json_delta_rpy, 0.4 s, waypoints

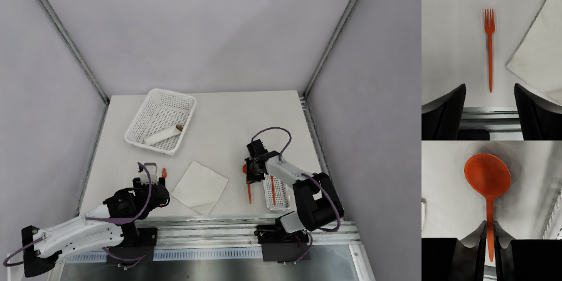R 228 -193 23, 21 17 -96, -2 -98 -17, 7. L 154 201 134, 73 0 -69, -1 -100 0, 60. Camera -120 -27 983, 51 0 -86, -2 -100 -2

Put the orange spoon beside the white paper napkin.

{"right": {"position": {"x": 2.1, "y": -0.5, "z": -3.3}, "rotation": {"roll": -0.1, "pitch": -0.8, "yaw": -0.4}, "grip": 0.00}, "left": {"position": {"x": -2.2, "y": 0.3, "z": -1.8}, "rotation": {"roll": 0.2, "pitch": 1.0, "yaw": -0.3}}}
